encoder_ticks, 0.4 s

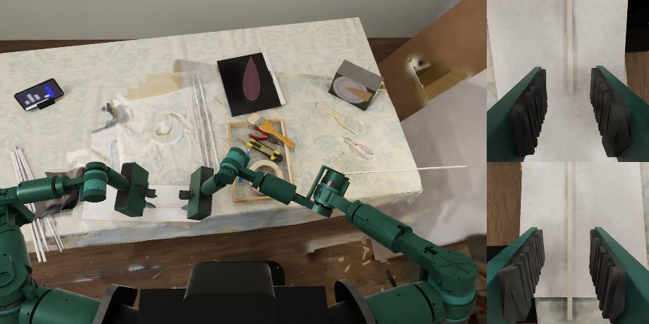R joints -39 107 41 -54 40 71 -23, 328 169 60, 1 49 -87, 100 -4 -1, 30. L joints 29 43 -17 -117 -74 79 11, 337 291 56, -1 -26 -97, -100 4 0, 30. Camera 2 -15 1155, 40 -1 -92, -1 -100 1
1600,3266,2510,1439,2508,2858,1782,30,2377,2537,1856,719,1209,2941,2174,30

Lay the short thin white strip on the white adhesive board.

1633,3241,2478,1392,2551,2886,1825,30,2366,2538,1801,712,1172,2994,2177,30
